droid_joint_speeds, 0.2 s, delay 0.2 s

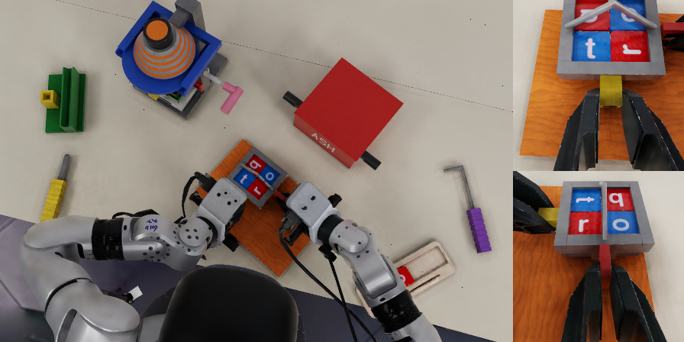R joints -24 -49 30 -21 33 33 24, 254 -37 26, 39 75 -54, 88 -47 0, 6. L joints -40 50 -59 -35 -85 28 62, 233 38 26, 63 -33 -70, -46 -89 0, 16. Camera 85 -28 911, 23 5 -97, 21 -98 0

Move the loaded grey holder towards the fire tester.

[0.00, 0.00, 0.00, -0.02, 0.00, 0.03, 0.00, 0.72, 0.00, 0.00, 0.00, 0.00, 0.00, 0.00, 0.00, 0.96]
